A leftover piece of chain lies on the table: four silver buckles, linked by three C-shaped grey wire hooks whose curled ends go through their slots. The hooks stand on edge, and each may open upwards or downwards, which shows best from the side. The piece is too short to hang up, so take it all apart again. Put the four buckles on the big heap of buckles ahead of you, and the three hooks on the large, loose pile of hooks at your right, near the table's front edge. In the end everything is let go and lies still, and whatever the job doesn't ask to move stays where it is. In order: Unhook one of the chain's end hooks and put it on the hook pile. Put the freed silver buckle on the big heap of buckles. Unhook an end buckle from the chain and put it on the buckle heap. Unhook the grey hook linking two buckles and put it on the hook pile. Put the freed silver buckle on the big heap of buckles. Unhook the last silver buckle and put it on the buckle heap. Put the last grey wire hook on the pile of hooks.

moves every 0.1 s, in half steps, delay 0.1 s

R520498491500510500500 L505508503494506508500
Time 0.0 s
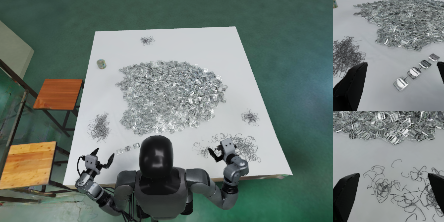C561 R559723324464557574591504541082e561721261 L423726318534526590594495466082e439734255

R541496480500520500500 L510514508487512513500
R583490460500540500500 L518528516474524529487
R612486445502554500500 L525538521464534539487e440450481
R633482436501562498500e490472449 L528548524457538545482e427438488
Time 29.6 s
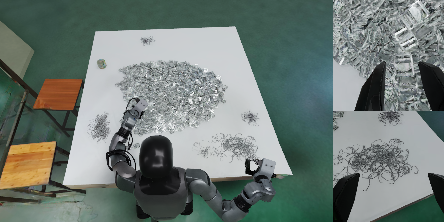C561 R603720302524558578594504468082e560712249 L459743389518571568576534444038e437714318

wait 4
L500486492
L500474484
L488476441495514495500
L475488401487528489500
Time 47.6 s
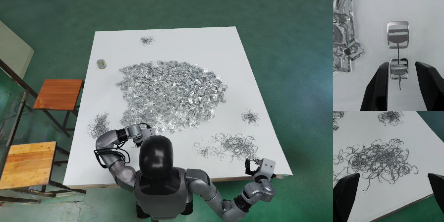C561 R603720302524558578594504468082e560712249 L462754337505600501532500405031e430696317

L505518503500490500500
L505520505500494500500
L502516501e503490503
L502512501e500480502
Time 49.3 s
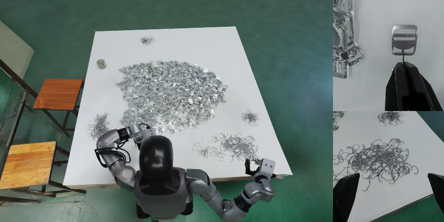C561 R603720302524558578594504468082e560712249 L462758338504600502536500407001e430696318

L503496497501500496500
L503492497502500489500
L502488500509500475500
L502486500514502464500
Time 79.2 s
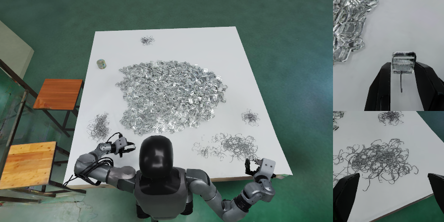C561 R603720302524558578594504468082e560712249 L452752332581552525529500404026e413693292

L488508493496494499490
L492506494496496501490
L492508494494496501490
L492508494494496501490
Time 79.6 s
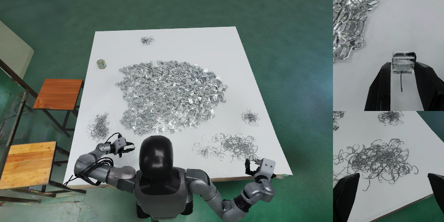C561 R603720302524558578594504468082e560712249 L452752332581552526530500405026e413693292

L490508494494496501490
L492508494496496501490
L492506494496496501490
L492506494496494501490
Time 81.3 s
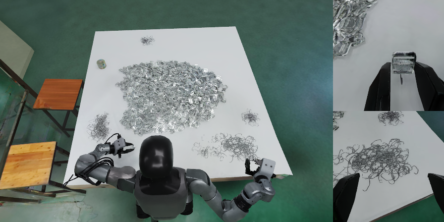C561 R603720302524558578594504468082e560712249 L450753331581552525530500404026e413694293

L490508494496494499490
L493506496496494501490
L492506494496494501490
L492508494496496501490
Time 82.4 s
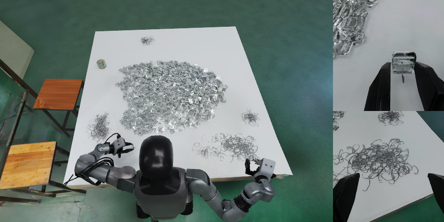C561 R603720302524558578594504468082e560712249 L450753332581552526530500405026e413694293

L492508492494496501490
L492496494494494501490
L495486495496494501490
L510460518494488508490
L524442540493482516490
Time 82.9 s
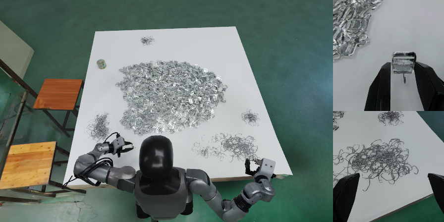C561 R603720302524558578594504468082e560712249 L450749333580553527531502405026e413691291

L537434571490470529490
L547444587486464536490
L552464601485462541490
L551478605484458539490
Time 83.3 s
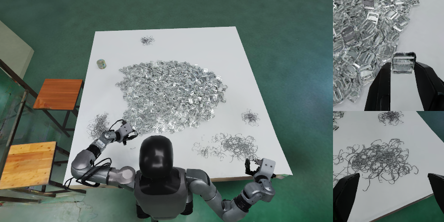C561 R603720302524558578594504468082e560712249 L459736351563567540546510412026e416685295

L546496608486458538490
L537502615490454537490e584506622
L532514610491458533490e597518609
L529516606494460528490
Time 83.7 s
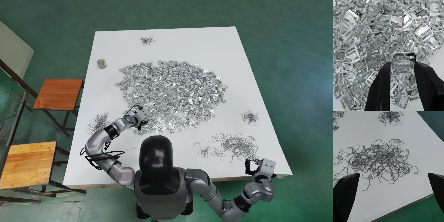C561 R603720302524558578594504468082e560712249 L471737369537581545558518420026e428684313

L510524576498470517490
L493538547500480508490
L483536523500488502490
L493530514
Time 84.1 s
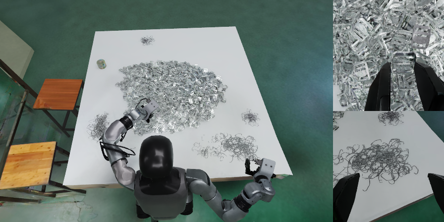C561 R603720302524558578594504468082e560712249 L474742379526584548565521427026e439688323

L494514508502498500514
L495508503500498500513
L494504501500498500510
L494504499
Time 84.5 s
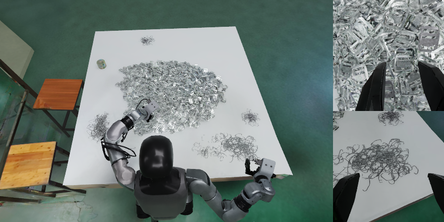C561 R603720302524558578594504468082e560712249 L474743380526584549565522427038e440690323

L494504499
L494504499
L494504499
L494504499
L494504499
L494504499
L496502499
hold
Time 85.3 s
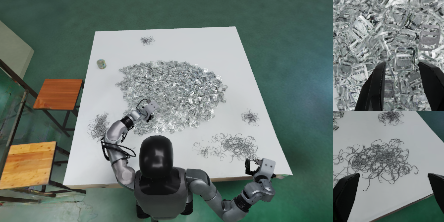C561 R603720302524558578594504468082e560712249 L473744380525584549566522428038e439690323

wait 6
L500488492
L498476484
L481476447492508502500
L470482415486518503500
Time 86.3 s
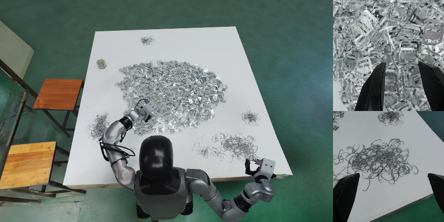C561 R603720302524558578594504468082e560712249 L471741377524584548566523428038e435688320

L452504384477526507500
L452522367471536509500
L445534361469538509495
L439534364472538511495e439506426
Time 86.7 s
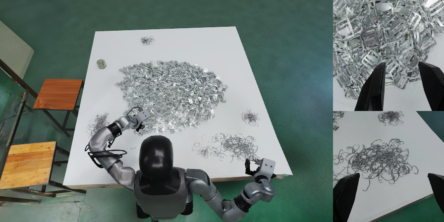C561 R603720302524558578594504468082e560712249 L459743357526591532555513417037e424685310

L441534364472538511494e447510422
L440530368472538511500
L460532407481532508500
L476548434485524506500
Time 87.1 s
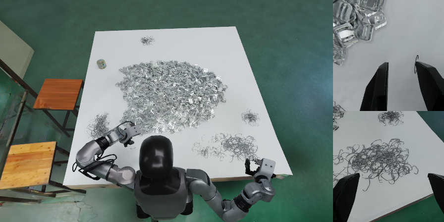C561 R603720302524558578594504468082e560712249 L447748335525596513539502408031e416685298

L494546464490514502500
L496534484496506501500
L503518495
L503512497
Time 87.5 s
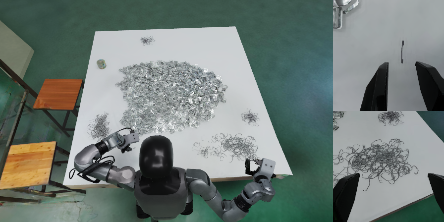C561 R603720302524558578594504468082e560712249 L447754331525597507533499406031e415686295

L501506496
L501506496
L501506496
L501506496
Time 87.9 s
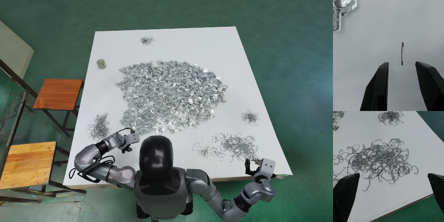C561 R603720302524558578594504468082e560712249 L447754331525597508533499406031e415687296

L501506496
L501504496
L501504496
L501506496
L501506496
L501504496
L501504496
L499512496498504499500
L499518494
L497528495498506500500
L499532496498506500500
L500528498
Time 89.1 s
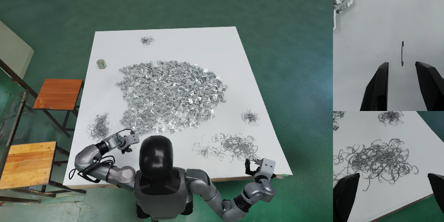C561 R603720302524558578594504468082e560712249 L447757331525597507531499405031e415687296

L500520498
L501512498
L501508496
L503506495
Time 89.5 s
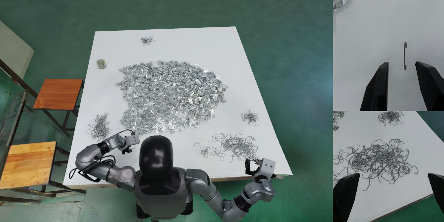C561 R603720302524558578594504468082e560712249 L447759331525597507530499405031e415688297

L501506496
L501506494
L501506494
L503506493
L503504493
L503506493
L501506494
L501504494
L503504493
L503504493
L501504494
L501506494498502500469
L501506494498500500469
L501504496498500500482
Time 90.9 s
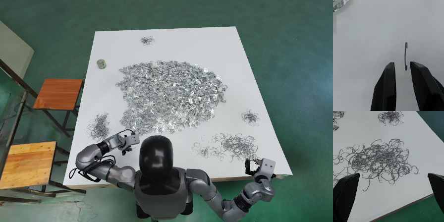C561 R603720302524558578594504468082e560712249 L446759331525597508531500405001e415688297

L501504494
L501504494
L501504494
L501498494
L501490494
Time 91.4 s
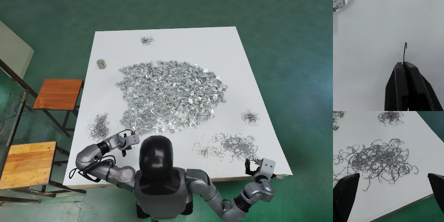C561 R603720302524558578594504468082e560712249 L446759331524597508531500405001e415688297

L501474496
L501462498
L501466498
L503474495
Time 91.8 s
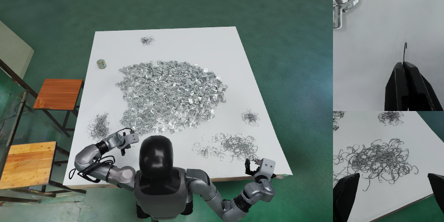C561 R603720302524558578594504468082e560712249 L446753332524597508531501405001e415687296

L503488495
L503494495
L503500495
L503500495
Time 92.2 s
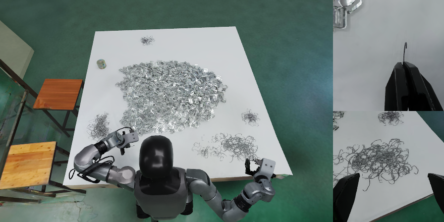C561 R603720302524558578594504468082e560712249 L446752332524597508531500405001e415686295

L503500497
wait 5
L522498499503508495500
L544494502508512492500
L588486506519524485500
L622480510526530479500
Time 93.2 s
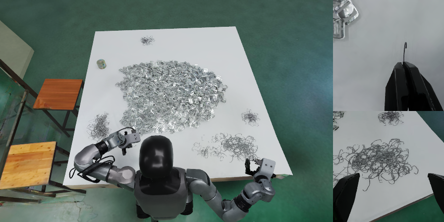C561 R603720302524558578594504468082e560712249 L452751332528595510525503403001e416686298

L642474512531536476500
L644472511531536474500
L644470511533536474500
L643470514533534474500e549536569
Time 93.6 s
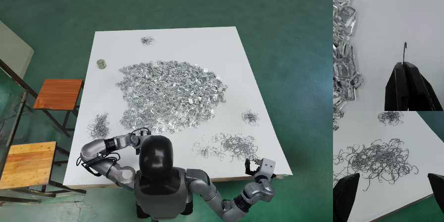C561 R603720302524558578594504468082e560712249 L477747333545588518503518402001e421689308

L643470516533534474500e559542568
L640468520535532475500
L640464529539532474500
L637468525537532475500
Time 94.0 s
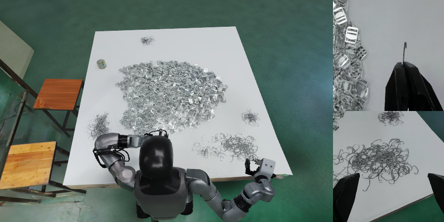C561 R603720302524558578594504468082e560712249 L503743333562576518485534407001e433696319

L640474520535532475500
L639484513532530478500e595540529
L639494506522524487500e609538519
L638498502513520493500
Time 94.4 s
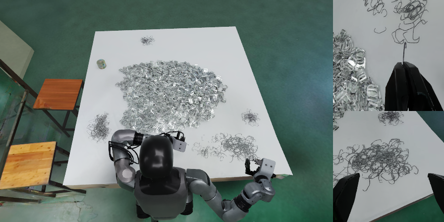C561 R603720302524558578594504468082e560712249 L529742332575565515472550418001e451701325

L636504501510518498500
L633512497506518499500
L622524494506516499500
L616528495506514499500
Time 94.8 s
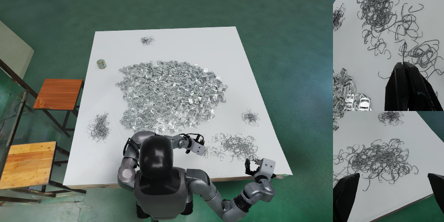C561 R603720302524558578594504468082e560712249 L553744328577564505462552423001e472705322

L577534504506508499500
L542540513
L515536513
L510526508
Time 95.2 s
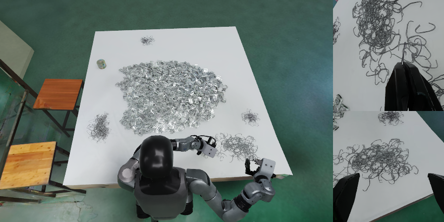C561 R603720302524558578594504468082e560712249 L564750328578563504461553425001e484708316

L507512503
L502506501
hold
L501502496
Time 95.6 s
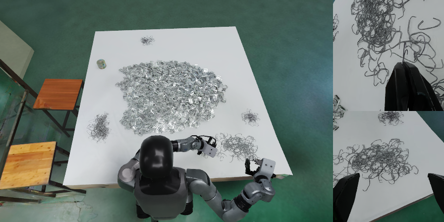C561 R603720302524558578594504468082e560712249 L564751329578563505462554425001e486709314

L501502496
L501502496
L501502496
L501502496
L501500496
L501500496
L501500496
hold
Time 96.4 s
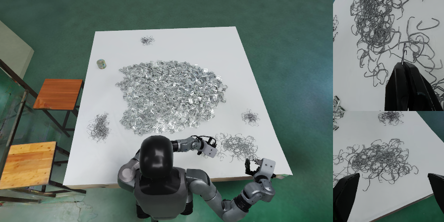C561 R603720302524558578594504468082e560712249 L565751329578563505461554425001e486709314

hold
hold
L501502498502500501518
L500500500502500501518
L500500500500500500513
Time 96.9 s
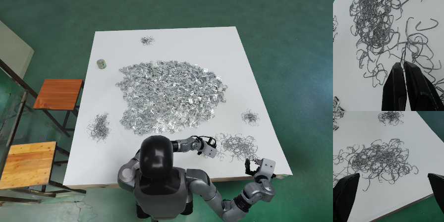C561 R603720302524558578594504468082e560712249 L564752328577563505461554426016e486709314

hold
hold
hold
hold
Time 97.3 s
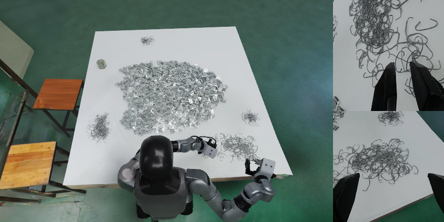C561 R603720302524558578594504468082e560712249 L565752328577563505460554426018e485709314

L488482503500500500507
L474464504500500500507
L430450510500492500515
L399448507498488499511
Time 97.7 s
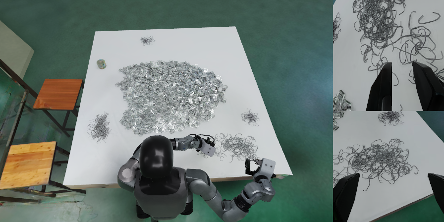C561 R603720302524558578594504468082e560712249 L559748331577563507462555426029e477707319

L369456512498482499517
L371458504500484498511
L369456502498482499517
L370454498496482499512e376496488
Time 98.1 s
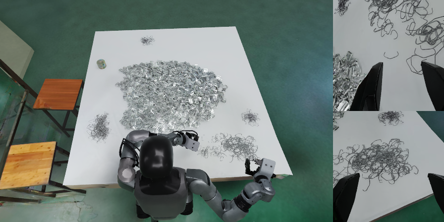C561 R603720302524558578594504468082e560712249 L534742337575564518472554421049e456703325

L381450483469494507518e393482482
L393446474448504516512
L402436470433510522518
L404438461427510521512
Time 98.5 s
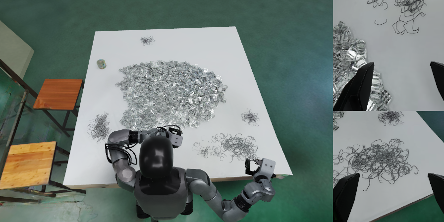C561 R603720302524558578594504468082e560712249 L512734334567574502469530410071e439698323

L425450468440506516511
L445462478455504511505
L474480488477502505500
L489488498490500502500
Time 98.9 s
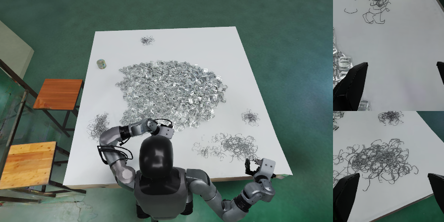C561 R603720302524558578594504468082e560712249 L501728330560577478465500406081e434692320

L498492500
L500492502
L501494504
L501494504
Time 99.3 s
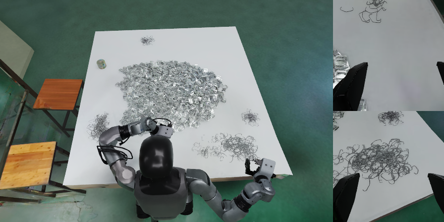C561 R603720302524558578594504468082e560712249 L501728329559577477465498406081e434691320

L501494504
L500494502
L500494502
L500494502
L501494504
L500494502
L500496502
L500496502
L500496502
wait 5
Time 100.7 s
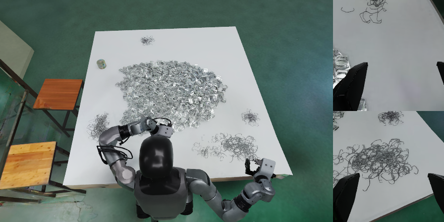C561 R603720302524558578594504468082e560712249 L501727330559577477465499406081e434691320

hold
hold
hold
hold
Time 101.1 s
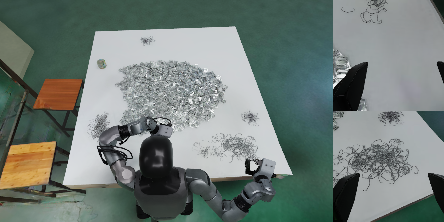C561 R603720302524558578594504468082e560712249 L501727330559577477465499406081e434691320

hold
hold
hold
hold
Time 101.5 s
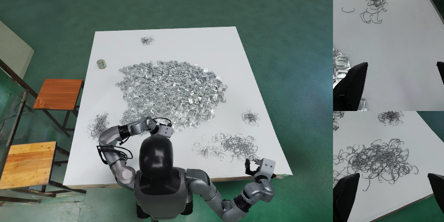C561 R603720302524558578594504468082e560712249 L501727330559577477465499406081e434691320

hold
hold
hold
hold
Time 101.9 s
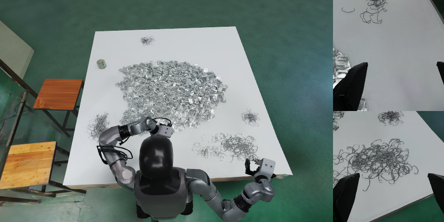C561 R603720302524558578594504468082e560712249 L501727330559577477465499406081e434691320

done
